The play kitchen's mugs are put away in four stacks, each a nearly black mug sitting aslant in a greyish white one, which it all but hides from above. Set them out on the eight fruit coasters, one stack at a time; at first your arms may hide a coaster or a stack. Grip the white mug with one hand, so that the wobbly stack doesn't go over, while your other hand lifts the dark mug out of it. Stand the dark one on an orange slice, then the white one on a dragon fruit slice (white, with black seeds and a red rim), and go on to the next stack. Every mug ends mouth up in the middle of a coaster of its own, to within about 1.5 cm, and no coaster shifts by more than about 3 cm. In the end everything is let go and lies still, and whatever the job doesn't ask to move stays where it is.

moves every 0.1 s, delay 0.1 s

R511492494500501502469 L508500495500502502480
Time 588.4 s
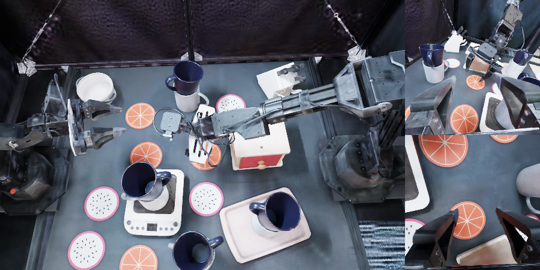C563 R490694343464589527520479596062 L452655339594515529532479408063

R522484488500503503469 L516499490501505504480
R517481489501502505481 L516497490501505503489
R518477487501502506500 L519494488501506502500
R524476486501503506500 L522493486501506502500
R525474485501503506500 L524493485501507503500
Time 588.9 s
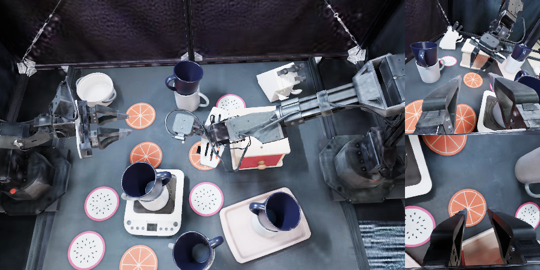C563 R500690339463588529525479595032 L458656336595521524528481406044

R528475483501502506500 L525493484501507503500
R530476483501502507500 L527493484502507504500
R532477483501503507500 L528493482502507503500
R521484489500502505500 L520493487501505502500
R522486489500502505500 L520492487501505502500
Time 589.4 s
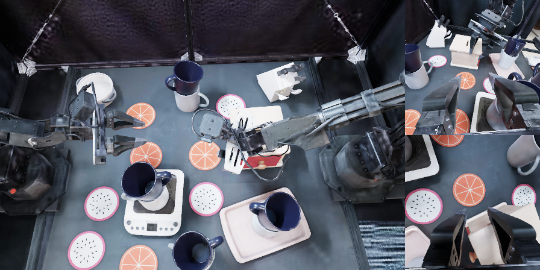C563 R513681333457585531530481593032 L468657330595528516521484403044

R528486489500503505500 L524492485501506502500
R533483483501503506500 L528493481502507503500
R522488488501501505500 L521493485501506501500
R524491488501501505500 L521492485501506501500
R529492489501503505500 L525493484502506502500
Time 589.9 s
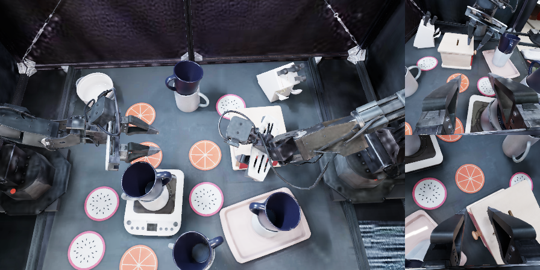C563 R523676328452582533535483592032 L475657325594533509515486402044

R535490484501503506500 L529493480502507503500
R524493488501501504500 L521492484501505502500
R524495489501501504500 L522492484501505501500
R528496488500502505500 L526493483502506502500
R534496483500502506500 L530494478502507503500
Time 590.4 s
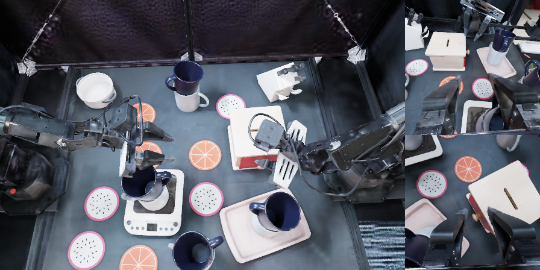C563 R537673322447577535541488590032 L486658318592540503507489401044

R523497488501500504500 L521493484502505501500
R523500488502501504500 L521493483502505501500
R526502486501502505500 L526494481501506501500
R530503481501501506500 L529495478501507502500
R529507479502501506500 L530497476502507502500
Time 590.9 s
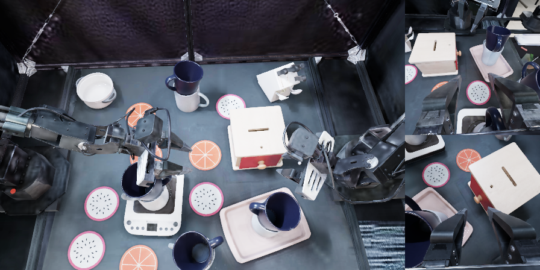C563 R548673316442574535544493589032 L495660313589546497501492400044

R527510477503502506500 L531497476503508502500
R523510479503501506500 L528496478503507501500
R520513477504501506500 L527497477503507501500
R518517475505502507500 L527498476503507501500
R516518476505501507500 L526498478502506501500
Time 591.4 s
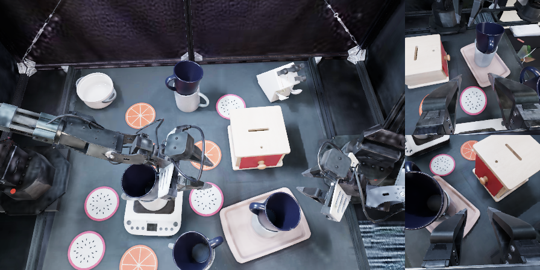C563 R560678305436568537549498587032 L508665304584553490491496401044

R513520475505501507500 L525497479502506500500
R511520476504502508500 L524497480502505500500
R509518477504502507500 L522496481502505499500
R505512483503501505500 L516492485501504498500
R503511486503501504500 L513490487500503498500
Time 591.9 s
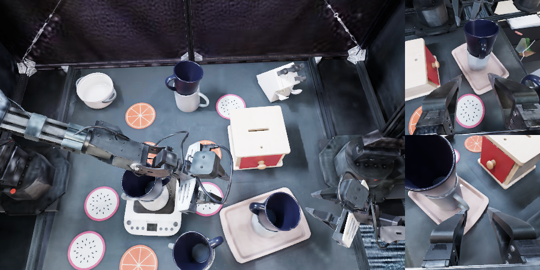C563 R565685296431560541551499586032 L516670298581557487484499401044

R502510489503501505500 L512490489500503498500
R502510489502501504500 L511489489500503497500
R501508490501500504500 L511488489500502497500
R500507492501500503500 L510487490500502497500
R500506493502500503500 L508487491500502497500
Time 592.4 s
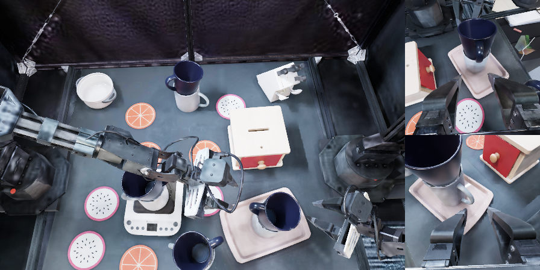C563 R567690292429556543552500585032 L520672295580558485481500402044

R500505492502501503500 L508485492499502497500
R500505492501501503500 L508486492500502497500
R500504493501500503500 L508486492500501497500
R500502496 L506485493499501497500
R500501497 L504483493499501496500
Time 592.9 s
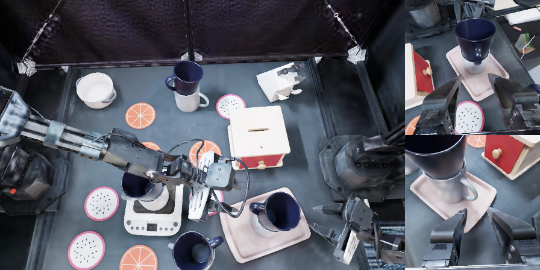C563 R567692289429554544553501585032 L521674294579559484480501402044

L504483495499501496500
L504483495499500496500
R499499499 L504483495499500496500
L503484496499501497500
L502487498
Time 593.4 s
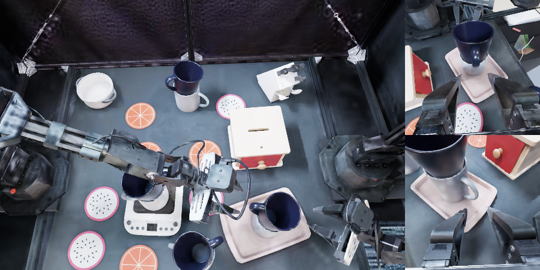C563 R567693289428554544553501585032 L522672292580558484479501402044

L501489499
L500492501
L500494501
hold
hold
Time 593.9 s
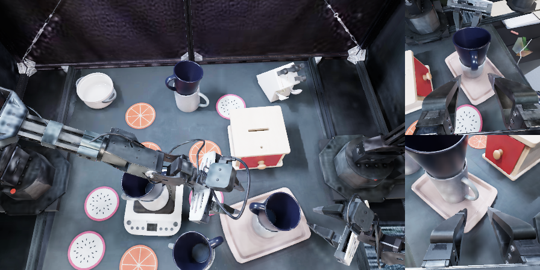C563 R567692289428553544553501585032 L522670292580557483479500402044

hold
hold
R492506506 L509506497501499500500
R483511511 L519512494
R481513514 L521518493
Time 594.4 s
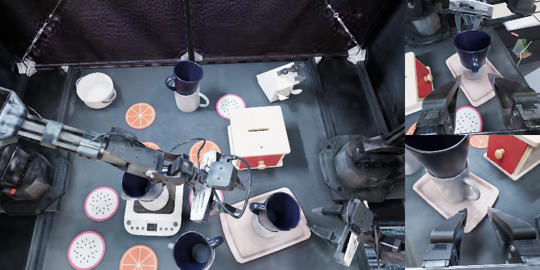C563 R565694289427553543552502585032 L525668292582556484480501402044

R483512515 L517522492
R487511513 L514520494
R488510512 L513519495
R489508512 L511518495
R490506512 L510517495
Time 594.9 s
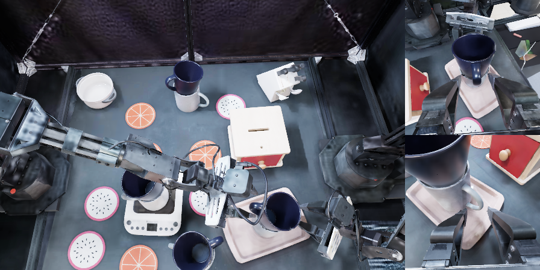C563 R559697292427553543552502585032 L531673290581556484480502402044

R495504510501501500489 L506514496500499501490
R498503508501501500489 L503511496500499501490
R500502505501501499494 L501509497500500501494
R500502505 L500510498
R500502506 L500509498
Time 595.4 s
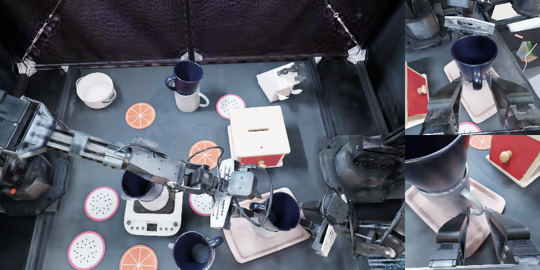C563 R557698294427553543552503585022 L533674290582556485481501402034

R500502506 L500509498
R500501504501501499478 L500508498500500501466
R500501503501501500478 L500505498500500500466
R500500501500500500490 L500503499500500500479
R500500500500500500492 L500501500500500500491
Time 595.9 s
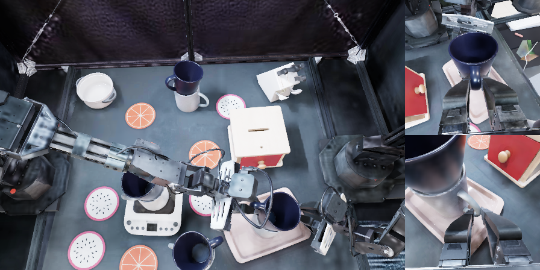C563 R557699295428553544553502585009 L533676289581556485481501402010

R500500501500500500492 L500501500500500500491
R500500501500500500492 L500501500500500500491
L500500500
L500498500
L500491499
L501484499
L502476499
L503469499
L504465498
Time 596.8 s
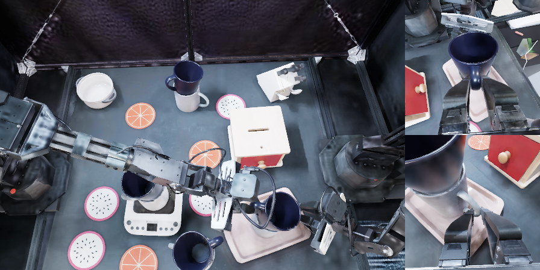C563 R557699295428553544553502585009 L533675289579559485481501402010

L504463499499500497491
L503462500499500496491
L503462500499500496491
L503462500499500495491
L503462500499500495491
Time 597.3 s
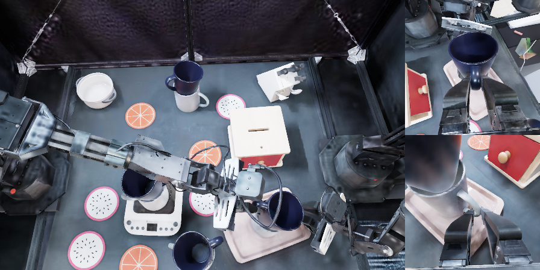C563 R557699295428553544553502585009 L534671289578561485480501402010

L503464500499500495491
L503463500499500495491
L502465501499500495491
L502467501499500495491
L501471501499499495491
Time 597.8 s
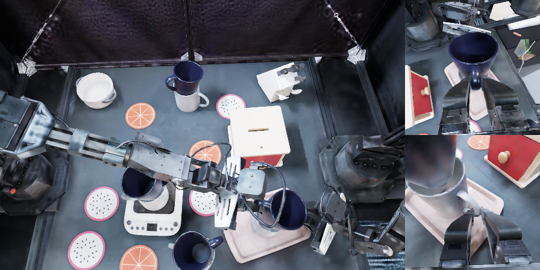C563 R557699295428553544553502585009 L534668289578561485480501402010

L501472501499499495491
L501471501499500495491
L501473501499500495491
L501478500499500496491
L501486501
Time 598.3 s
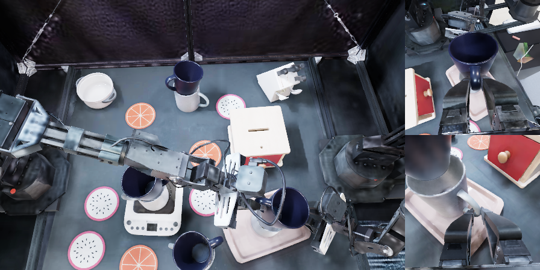C563 R557699295428553544553502585009 L535662289580558484480501402010

L501495501
L500498500
hold
hold
L491498512499499498491
L482496524499497497491
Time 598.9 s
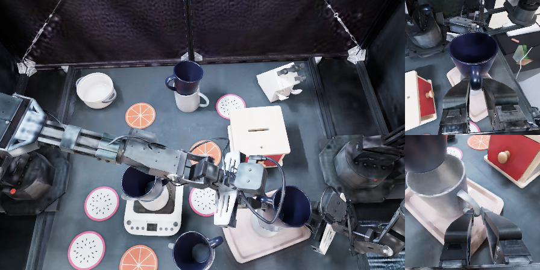C563 R557699295428553544553502585009 L534660289581557484480501402010

L483499523499497498491
R500495499 L480504530499496499491
R500490500 L475508533499495499491
R500487500 L473507533499495499491
R498482499 L473508535499494498491
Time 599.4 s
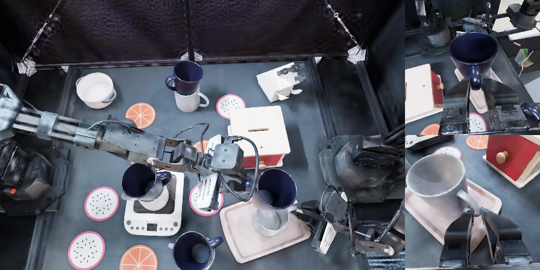C563 R558698296429554545554500584009 L526656298585551486484501401010

R498477499 L471510535499493498491
R497473498 L469511535498492499491
R497480497 L478513525499494501491
R494483497499500503492 L478514525499493501491
R491483496 L474516527499492500491
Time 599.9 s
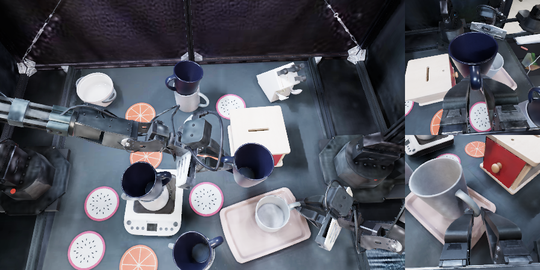C563 R558691297429554546554498584008 L515654310589546494493500400010

R488480497498501503492 L469515533499490499491
R489484498498501503492 L478515526499493501491
R487486500498502503492 L477516526499492501491
R484486500499502503492 L473519526500490502491
R481485500498502503492 L468519532500488501491
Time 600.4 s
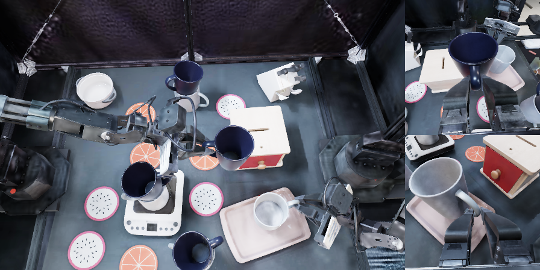C563 R556687297430554546554498584008 L505654320591541502502500400010

R485487498498501503492 L477518524499491502491
R484488499498501503492 L476521524498489503491
R481489499498502503492 L472523525499488503491
R478488501498502503492 L466523531499486502491
R482490499498501503492 L476521523499490503491
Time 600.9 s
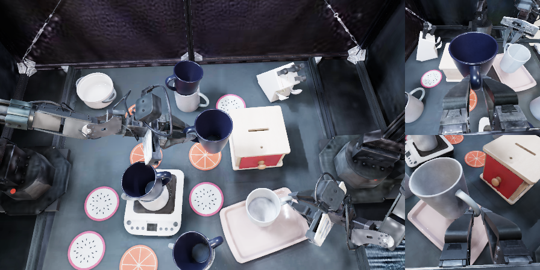C563 R550684299432555549557498582008 L493654331591537517519499402009

R482490499498501504492 L475524523499490504491
R479491500498502504492 L471526523500488504491
R475490502499502503492 L465528528500486504491
R480491501499502503492 L474526521500490504491
R480493500499501503492 L474527521500489504491
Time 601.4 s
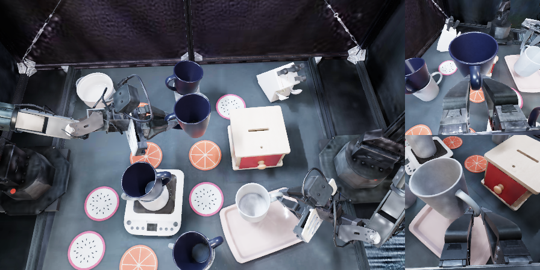C563 R545683301433555550560499580008 L483656339589535530533498406009

R478493500500501503492 L469530522500488505491
R475493502500502503492 L464531524500486505491
R480494501500502503492 L474528517501490506491
R479494501499501503492 L473529518501490506491
R477494502499501503492 L469532519501489506491
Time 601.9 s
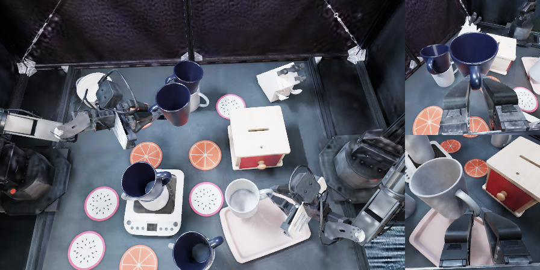C563 R540683303435555552562499578008 L472659347583534545549496413009

R474494504499502503492 L463534522501486506491
R479494501500501503492 L473529516500490506491
R479495502500501503492 L473531515500490506491
R477495502500501504492 L469533517500488506491
R474495503500502504492 L464535519500486507491
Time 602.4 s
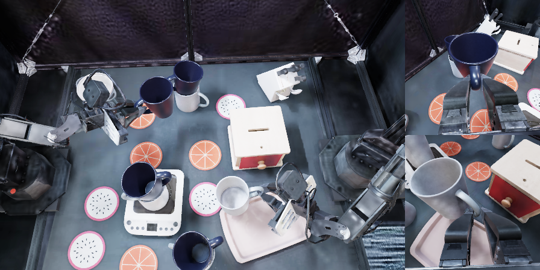C563 R533684305436555554564499577008 L459665356573533560565496424009

R473496505500502503492 L463537519500486507491
R472497505499502503492 L463538519500485507491
R475496504499501503492 L468537515500488507491
R475498504500501503492 L470541513500489508491
R475500504500501504492 L471544512500490508491
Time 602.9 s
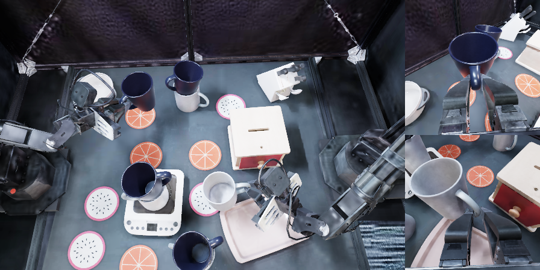C563 R526685307439555556567499574008 L448672363560534573578494438009

R479499502500501504492 L477539508501493509491
R481500502499501504492 L484537504501497509491
R483500501499501504492 L489537501501500508491
R484500500499501504492 L491537500501501509491
R485499500500501504492 L490534500501501509491
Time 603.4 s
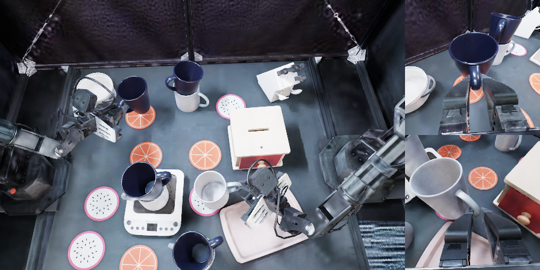C563 R521689309440555557568498573008 L444682365553534577583493445009

R487500499500500504492 L489531500501501509491
R489500499499500504492 L488527500501501508491
R490501499499500503492 L487526500501501508491
R491501499499500503492 L487525500500500508491
R491501500499500504492 L487525500500500509491
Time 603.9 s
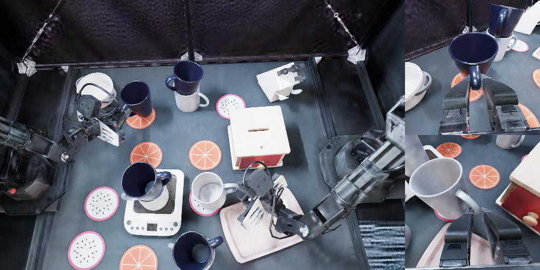C563 R520692309440555558568498573008 L444686365554534577583494445009

R491501499500500504492 L487524500500500508491
R493499500500500503492 L487521500500501508491
R493496501 L487519500500501508491
R493494500500500503492 L487518500500500508491
R493495501500500503492 L486519501500500508491
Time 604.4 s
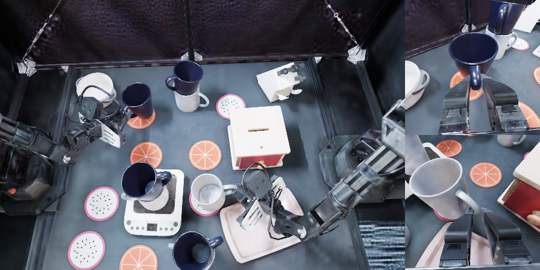C563 R520694309439555557568499573008 L445688365554534577583494444009

R493494501500500503492 L486518501500500508491
R493494500500500503492 L486518501500500508491
R494495500 L489513501500499506491
R496496500 L493508500500500504491
R497497499 L496504500
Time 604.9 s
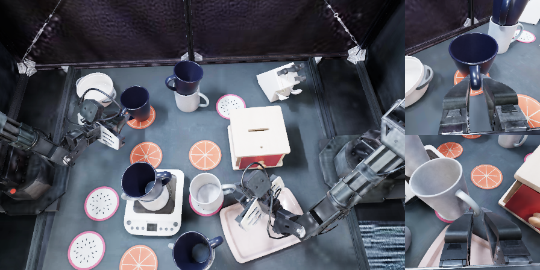C563 R518693309439554557568500573008 L442692365552537577583499444009

R498498499 L498502500
hold
hold
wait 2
R498503500500500503492 L499502501
R496507500499500506492 L498503502
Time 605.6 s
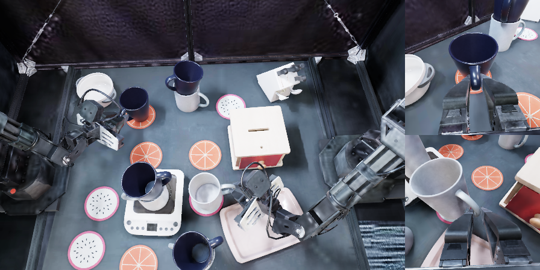C563 R517693309437553557569502573008 L441693365552538577583500444009

R496509500500499505492 L498503501
R500511501 L499501501
R502510501 L498501501500499500534
R503509501 L498501501500499500534
R503507501 L498501500500499500526
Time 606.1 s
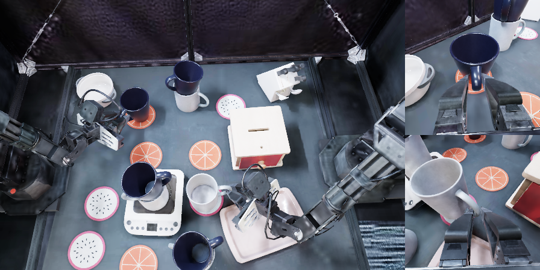C563 R515695308434550557568507573008 L441693365552537577583501444026

R503506502 L497500498499499500507
R504506502 L494496492
R504504502 L492491486
R504504502 L490482477
R504504502 L486476474
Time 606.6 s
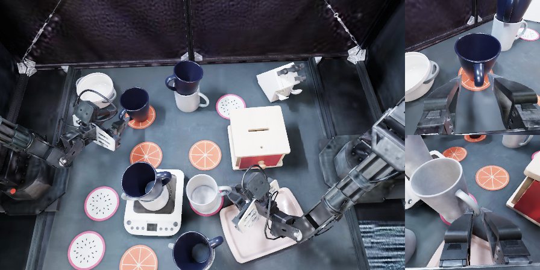C563 R515696308434550556568507573008 L438690363550538578584501446042

R504504502501500499524 L491478476499502500486
R503503501500500499524 L496482481498501500486
R503502500500500499518 L503486487497499501492
R504503499 L511487489496499500500
R507500494 L518489492496499500500
